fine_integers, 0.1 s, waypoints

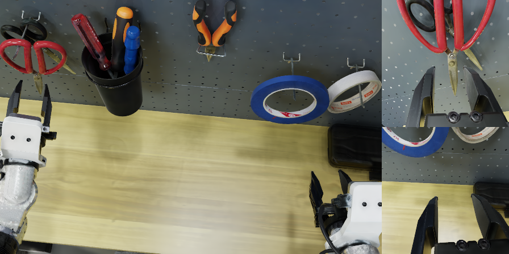R 311 -192 189, 91 16 -38, 17 -99 -1, 40. L 393 291 230, 99 12 3, 12 -92 -36, 33. Camera 119 2 826, 37 4 -93, 12 -99 0
31127,-19206,18907,-25232,-2008,-16844,3968,39287,29080,22996,-19586,2528,-19731,3339

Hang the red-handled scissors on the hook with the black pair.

31162,-19139,18971,-25313,-2015,-16815,4036,36034,28745,22733,-19685,2546,-19655,3402
